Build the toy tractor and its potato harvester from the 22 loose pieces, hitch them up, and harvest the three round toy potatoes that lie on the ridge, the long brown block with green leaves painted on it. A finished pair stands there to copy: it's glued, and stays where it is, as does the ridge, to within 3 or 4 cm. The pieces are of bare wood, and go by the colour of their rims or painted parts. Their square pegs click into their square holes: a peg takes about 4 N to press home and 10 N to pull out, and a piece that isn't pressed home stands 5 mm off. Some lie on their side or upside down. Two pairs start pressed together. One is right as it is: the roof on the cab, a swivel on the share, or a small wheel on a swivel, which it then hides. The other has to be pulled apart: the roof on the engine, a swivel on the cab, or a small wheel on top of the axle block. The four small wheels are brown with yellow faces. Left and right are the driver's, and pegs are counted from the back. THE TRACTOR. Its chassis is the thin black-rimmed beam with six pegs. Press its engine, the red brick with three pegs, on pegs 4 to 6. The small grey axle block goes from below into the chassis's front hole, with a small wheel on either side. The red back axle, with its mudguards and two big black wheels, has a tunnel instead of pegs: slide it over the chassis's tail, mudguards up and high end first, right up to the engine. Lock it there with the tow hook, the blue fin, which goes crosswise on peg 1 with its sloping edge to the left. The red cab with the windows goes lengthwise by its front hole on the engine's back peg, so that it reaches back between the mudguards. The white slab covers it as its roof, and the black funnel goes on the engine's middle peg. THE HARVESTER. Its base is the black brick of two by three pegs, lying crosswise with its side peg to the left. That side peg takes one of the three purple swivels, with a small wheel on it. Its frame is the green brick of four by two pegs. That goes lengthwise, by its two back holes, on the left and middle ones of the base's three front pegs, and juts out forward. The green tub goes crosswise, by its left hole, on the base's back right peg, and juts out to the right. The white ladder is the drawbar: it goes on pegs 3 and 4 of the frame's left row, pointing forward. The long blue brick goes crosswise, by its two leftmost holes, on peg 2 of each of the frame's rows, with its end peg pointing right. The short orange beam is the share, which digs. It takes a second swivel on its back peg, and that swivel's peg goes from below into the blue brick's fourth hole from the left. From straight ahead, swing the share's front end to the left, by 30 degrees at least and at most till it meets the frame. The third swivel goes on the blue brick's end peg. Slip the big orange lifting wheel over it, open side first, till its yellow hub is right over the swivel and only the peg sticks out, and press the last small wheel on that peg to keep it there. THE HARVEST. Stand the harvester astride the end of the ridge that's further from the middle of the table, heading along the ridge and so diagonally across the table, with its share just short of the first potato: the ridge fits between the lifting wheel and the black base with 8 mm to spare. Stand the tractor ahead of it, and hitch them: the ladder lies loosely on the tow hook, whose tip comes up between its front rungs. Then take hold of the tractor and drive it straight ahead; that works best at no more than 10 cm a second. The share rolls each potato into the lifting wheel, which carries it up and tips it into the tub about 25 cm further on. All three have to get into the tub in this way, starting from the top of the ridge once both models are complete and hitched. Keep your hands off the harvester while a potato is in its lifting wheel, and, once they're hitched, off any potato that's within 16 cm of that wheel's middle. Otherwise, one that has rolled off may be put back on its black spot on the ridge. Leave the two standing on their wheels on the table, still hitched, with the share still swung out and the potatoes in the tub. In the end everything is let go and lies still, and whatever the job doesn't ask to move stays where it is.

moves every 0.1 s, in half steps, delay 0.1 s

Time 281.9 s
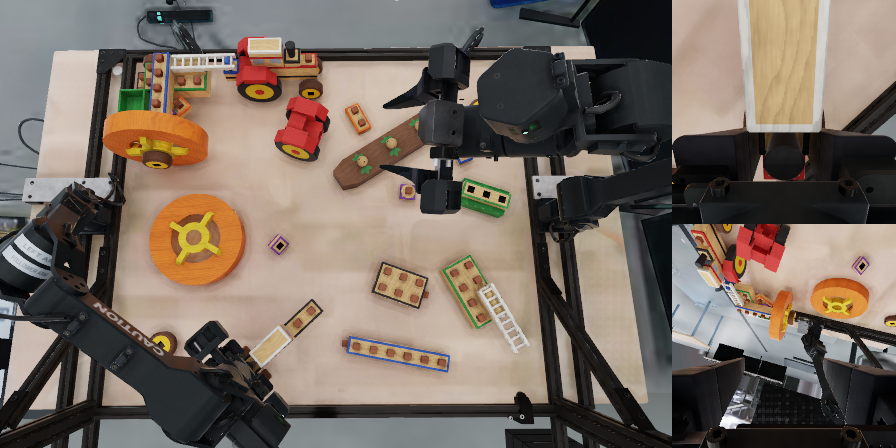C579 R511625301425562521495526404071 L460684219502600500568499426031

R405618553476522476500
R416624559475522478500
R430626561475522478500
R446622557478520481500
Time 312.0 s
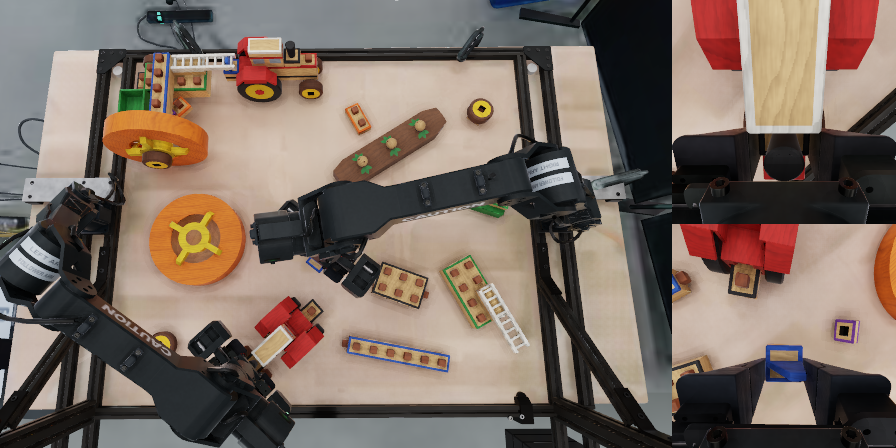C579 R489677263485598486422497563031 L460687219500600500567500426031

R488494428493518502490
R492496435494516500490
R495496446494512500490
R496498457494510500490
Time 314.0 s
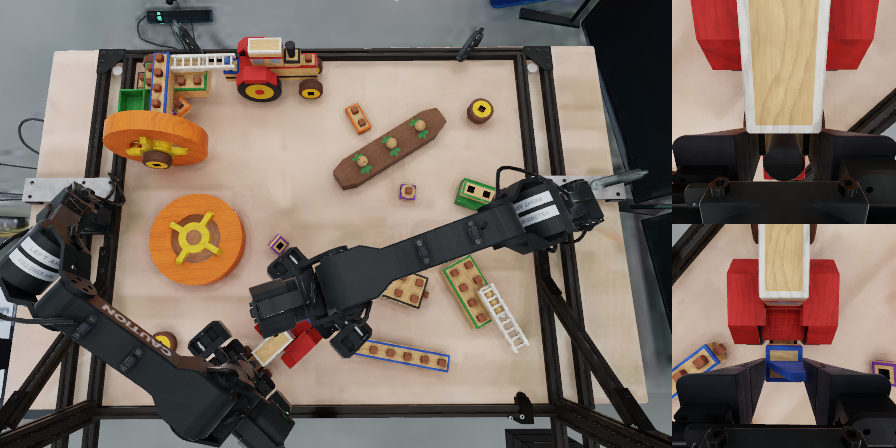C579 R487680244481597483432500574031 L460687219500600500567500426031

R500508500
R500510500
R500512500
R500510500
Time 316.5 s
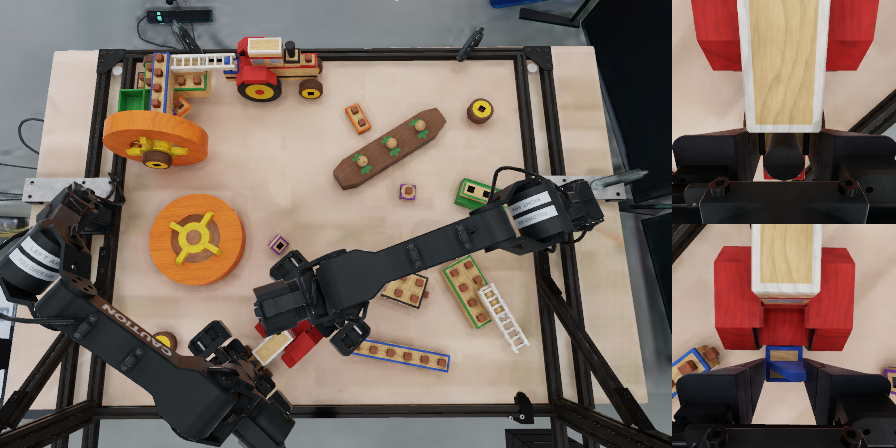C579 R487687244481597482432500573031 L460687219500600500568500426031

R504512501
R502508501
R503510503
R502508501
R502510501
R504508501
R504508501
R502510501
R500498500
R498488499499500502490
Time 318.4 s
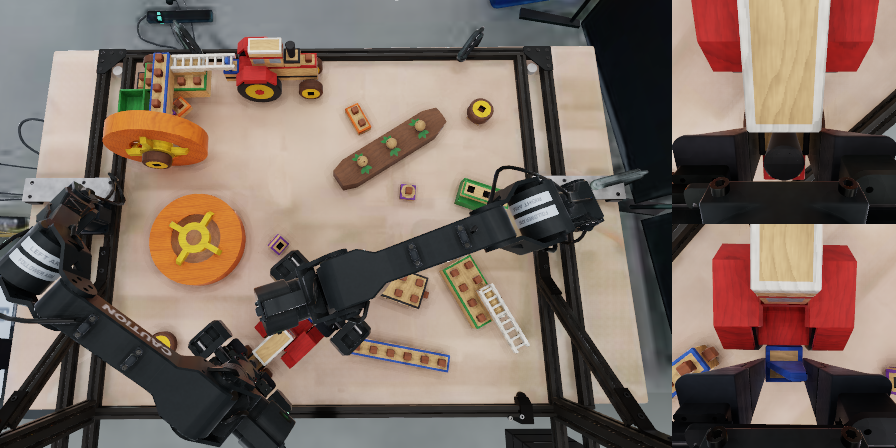C579 R487687244481596482432500573039 L460687219500600500567500426031

hold
hold
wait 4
R507464506
R514430515
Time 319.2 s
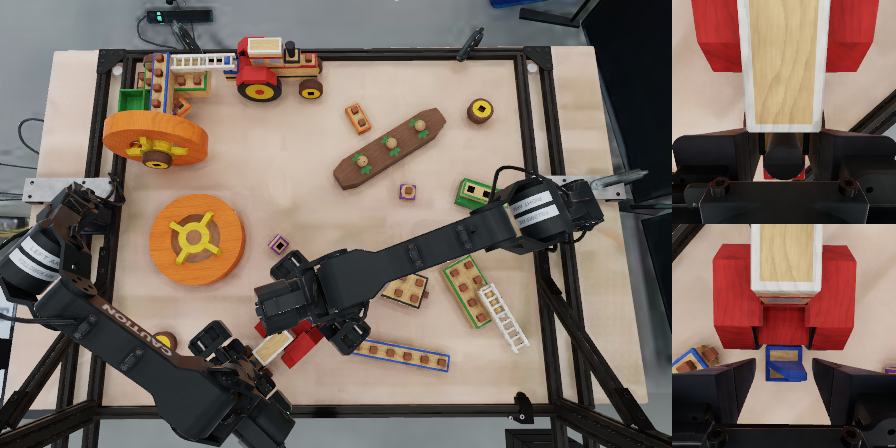C579 R487687244481596482432500573050 L460687219500600500567500426031

R524402526499500504500
R535398535
R542400542498500506500
R549400546498500508500
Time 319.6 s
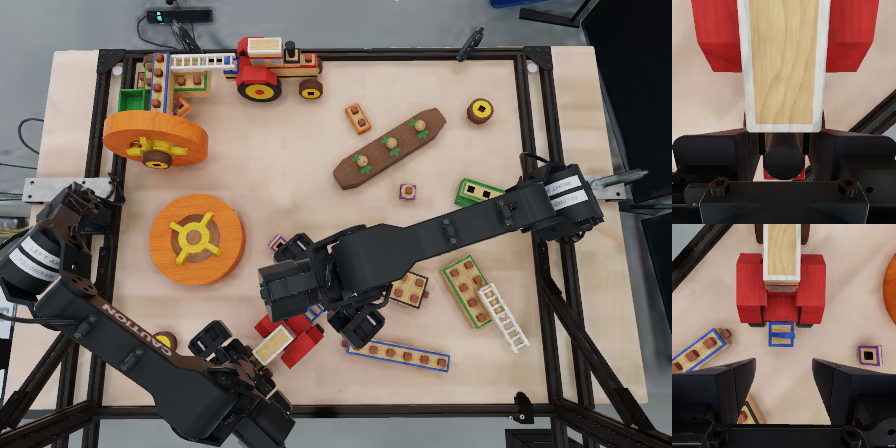C579 R492668249479596482432499573050 L460687219500600500567500426031

R557412548497500510500
R561414549499500510500
R569418549499500510500
R574420547500500508500
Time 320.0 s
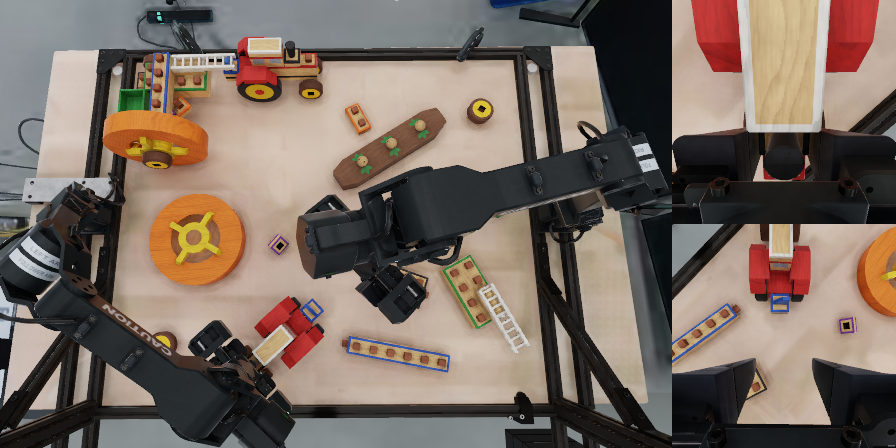C579 R503649259473594480432496573050 L460687219500600500567500426031

R571434542500500508500
R568444539500500508500
R539472522
R513490504
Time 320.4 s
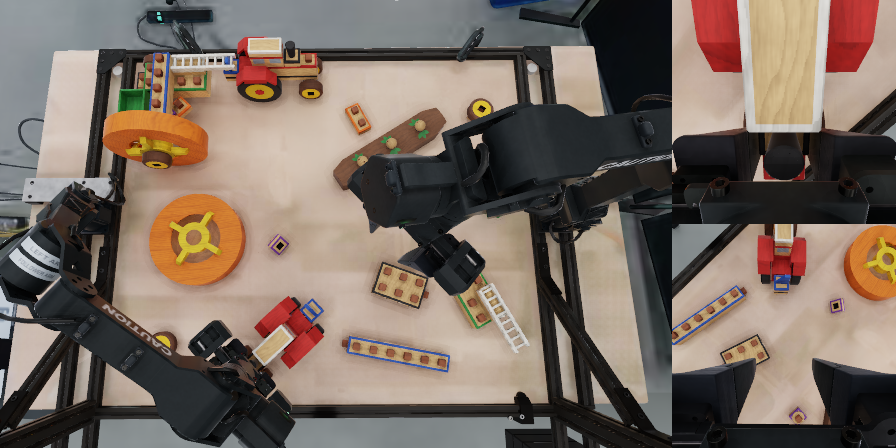C579 R516636267468592480433492573050 L460687219500600500567500426031

hold
hold
hold
R514490508
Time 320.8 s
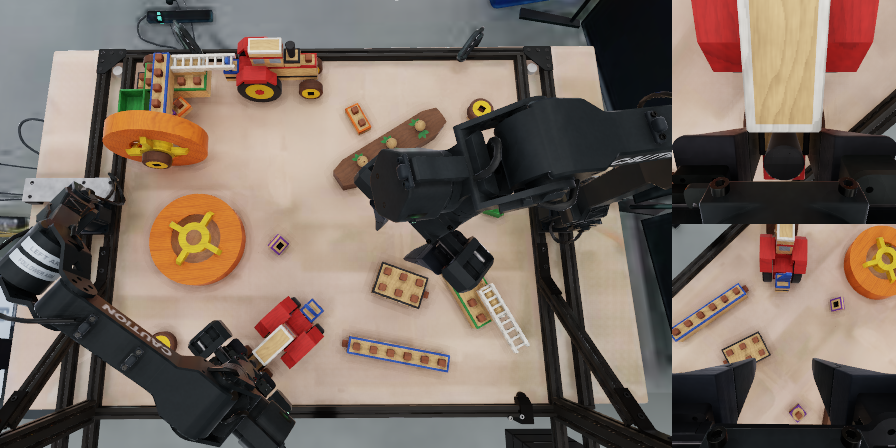C579 R517636267467592480432492573050 L460687219500600500567500426031

R551468523500500506500
R594448540499500510500
R620444546500500513500
R613456540501500511500
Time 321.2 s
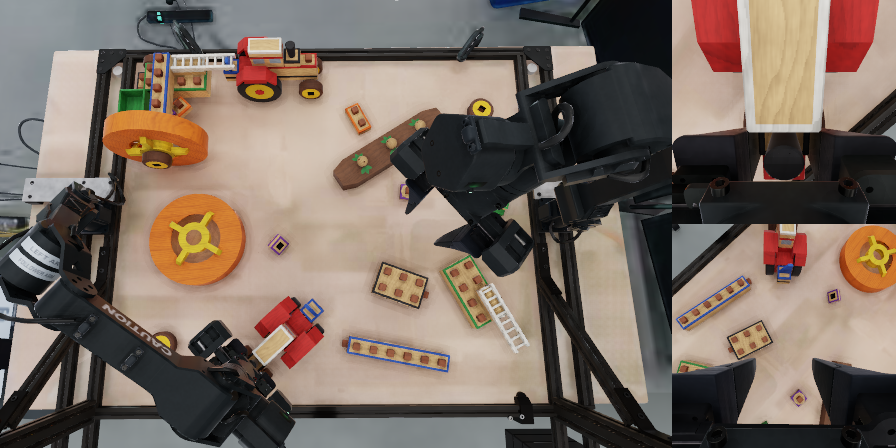C579 R529628273463591480433489573050 L460687219500600500567500426031

R583476524500500508500
R535494510
R508500500
hold
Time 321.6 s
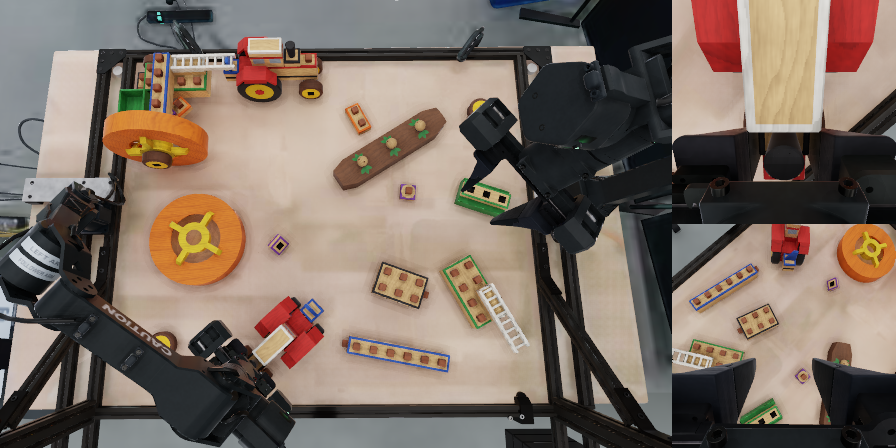C579 R542624277459589480434486573050 L460687219500600500567500426031

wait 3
L499500498500500500521
L501496498498500499521
L501498498498500499519
L501496498
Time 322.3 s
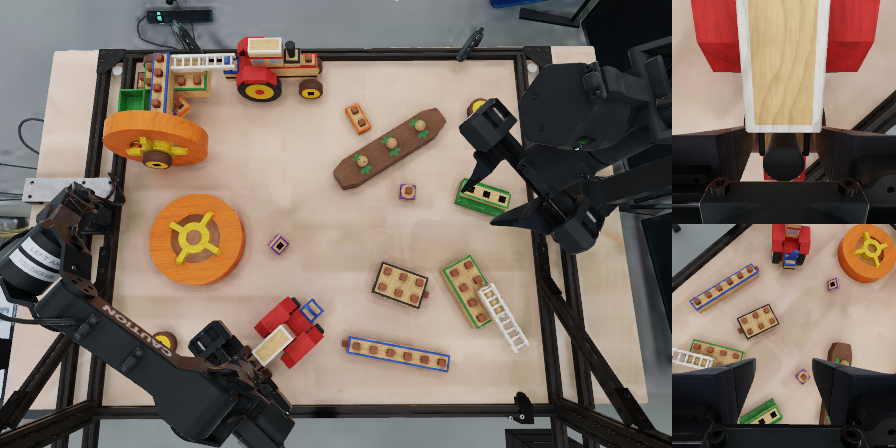C579 R542624277459589479433486573050 L460687219500600501567501426049

L500460500
L500424500
L499394516495500494500
L495384532491500489500
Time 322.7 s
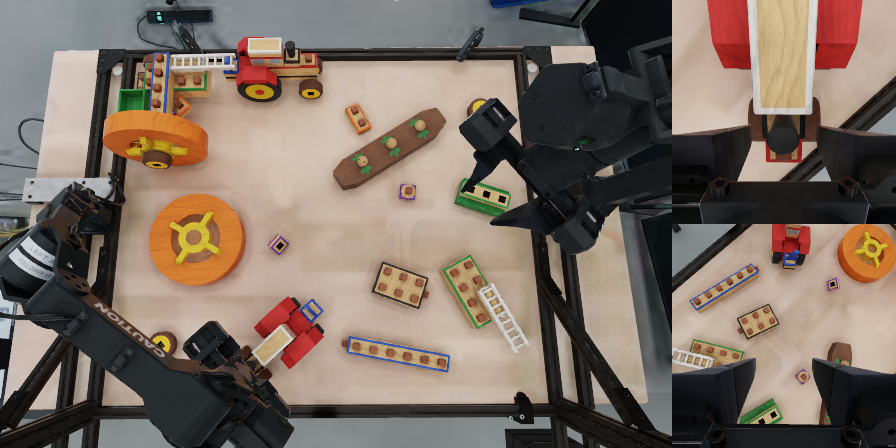C579 R542624277459589479433486573050 L460678220500600501568501426051

L494394542489500486500
L491404543489500486500
L495448526494500492500
L498480508
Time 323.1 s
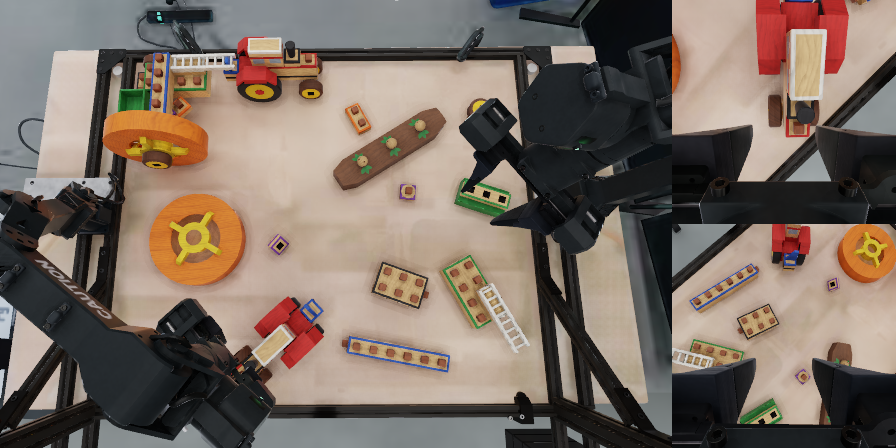C579 R542624277459589479433486573050 L459660228507600495567491427051

L498496499
L501496498
L501496498
L500496500
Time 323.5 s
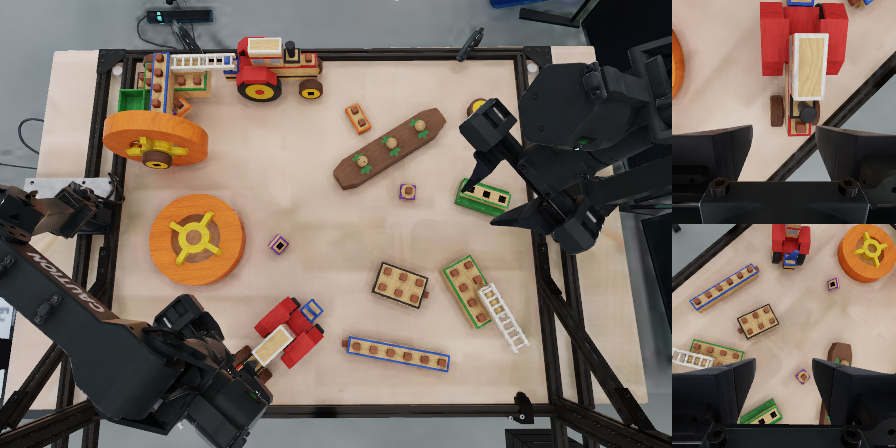C579 R542624277459589479433486573050 L459658228508600494567491427051

hold
hold
hold
L498490508
L489472530497500495500
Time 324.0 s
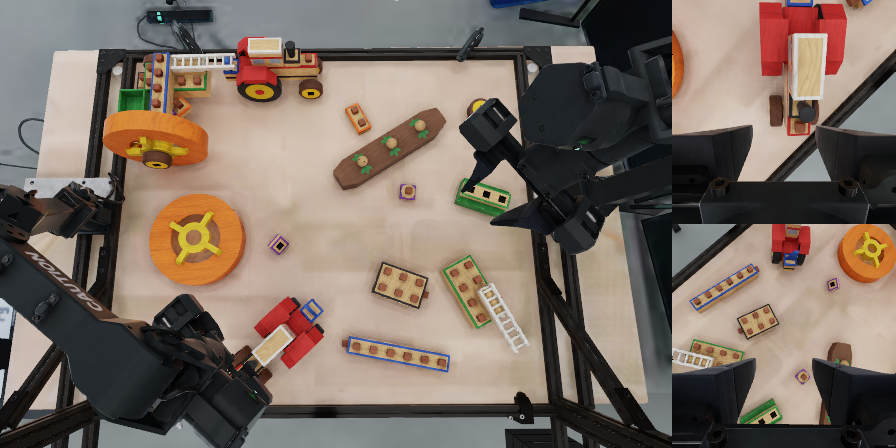C579 R542624277459589479433486573050 L459658228508600494567490427051

L478446562496500491500
L463432585495500488500
L447428601494500484500
L436434606495500482500
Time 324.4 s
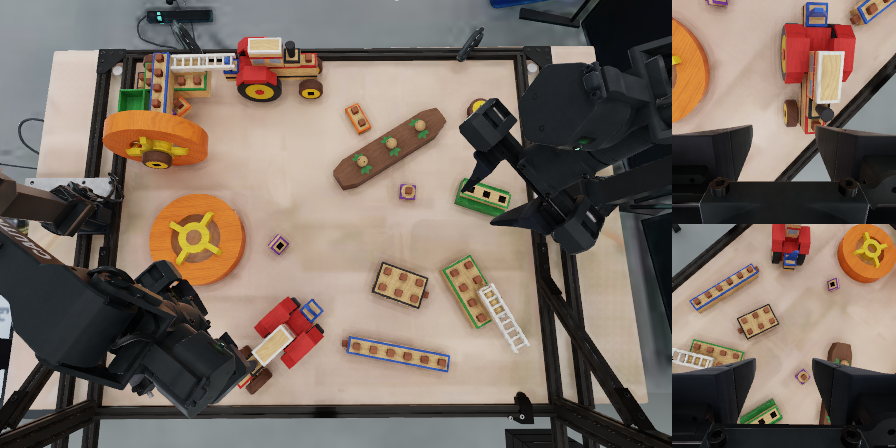C579 R542624277459589479433486573050 L452645243516598490566482427051

L431450599497500482500
L433464585498500485500
L443478565500500487500
L465490540500498492500
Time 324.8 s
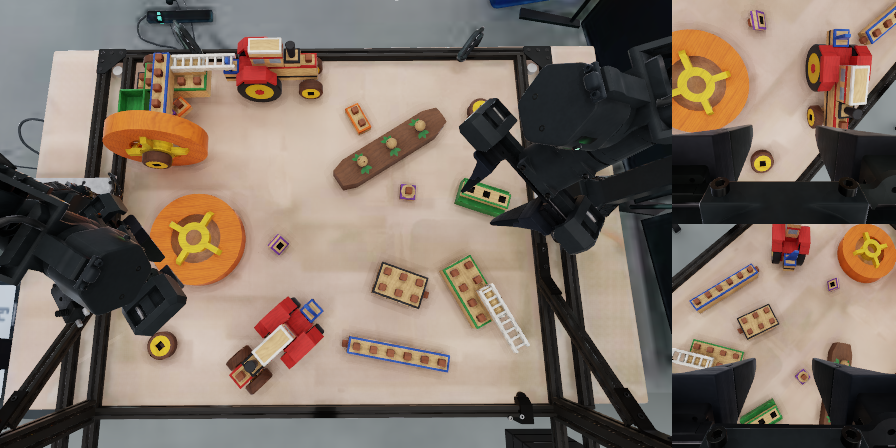C579 R542624277459589479433486573050 L440637259526596488564473428051

L485498516
L496500505
hold
hold
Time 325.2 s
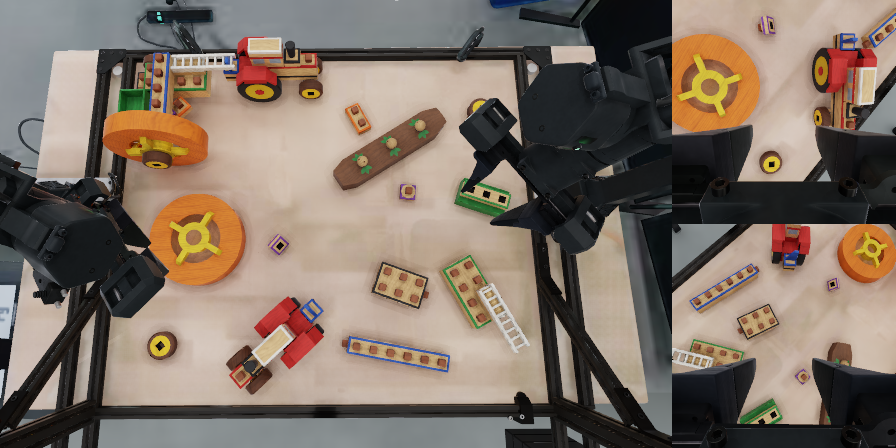C579 R542624277459589479433486573050 L437636262529595488563472428051

hold
R495506503502498499500
R481522509507494498500
R465550519514488494500
R452574528519482491500
R448596537522476488500
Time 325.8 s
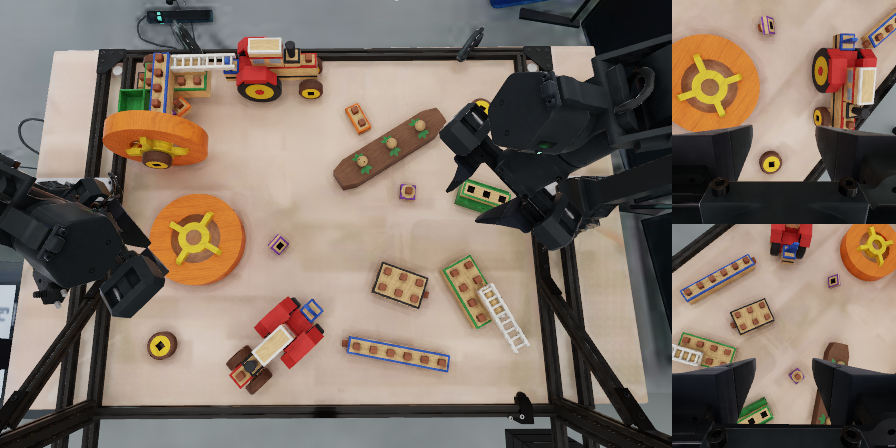C579 R537632280464592484428483567050 L437636262529595488563472428051

R449616546525470485500
R460632553527468481500
R473640557523466478500
R487642559521462477500
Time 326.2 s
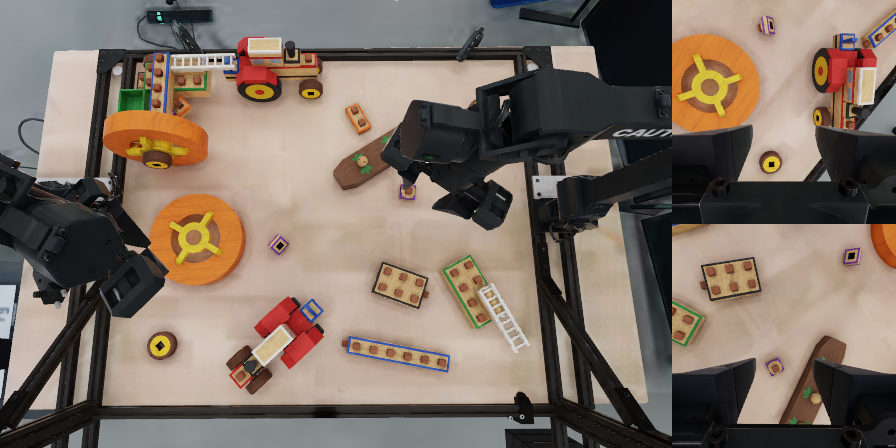C579 R529654289476597492415483550050 L437636262529595488563472428051

R503638555517462478500
R516630551513464479500
R527614543510468480500
R530594534508474481500
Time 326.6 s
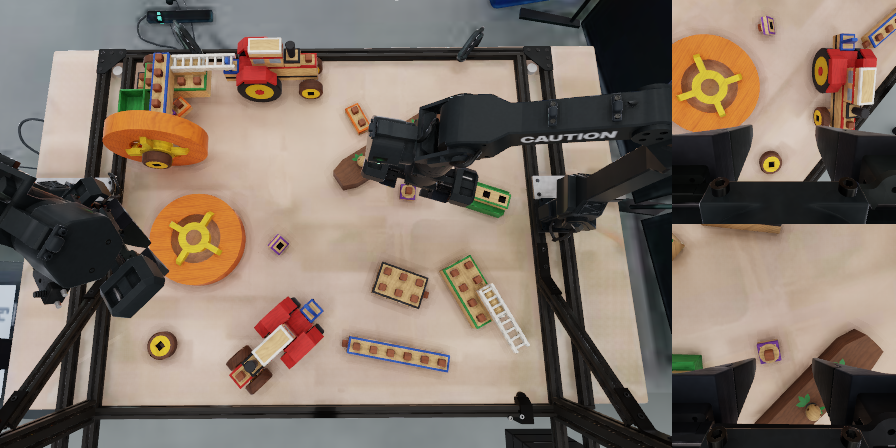C579 R531681299492600497403493525050 L437636262529595488563472428051

R526568524504480487500
R517540513500488492500
R509518505501494496500
R502504501
